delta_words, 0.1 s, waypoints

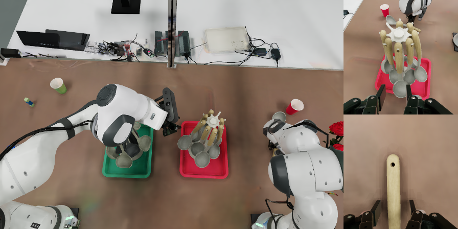R 611 1246 357, -1 100 -1, -96 0 26, 50. L 33 820 342, 58 81 11, 15 2 -99, 37. Camera 1267, 1 91 42, 100 -2 0

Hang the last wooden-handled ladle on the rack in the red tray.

R right 2 tipaway 0 open 1 L right 0 tipaway 0 open 1
